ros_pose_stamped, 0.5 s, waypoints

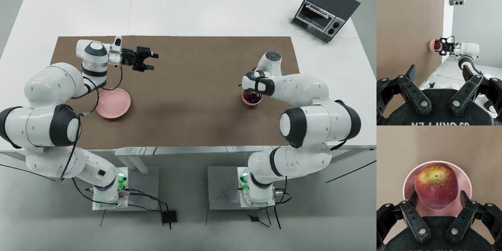R 445 -396 48, 1 -1 -100, -100 2 -1, 79. L 496 132 278, 7 -94 -35, 2 -35 94, 87. Camera -213 1 1156, 39 -2 -92, -1 -100 2
right_pose: {position: {x: 0.4452, y: -0.3965, z: 0.0481}, orientation: {x: -0.701, y: 0.713, z: -0.005, w: 0.001}}
right_gripper: {position: 0.0790}
left_pose: {position: {x: 0.4965, y: 0.1321, z: 0.2777}, orientation: {x: 0.820, y: 0.029, z: 0.021, w: 0.571}}
left_gripper: {position: 0.0874}

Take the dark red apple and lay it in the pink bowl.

right_pose: {position: {x: 0.4487, y: -0.3964, z: 0.0906}, orientation: {x: -0.701, y: 0.714, z: -0.001, w: -0.002}}
right_gripper: {position: 0.0786}
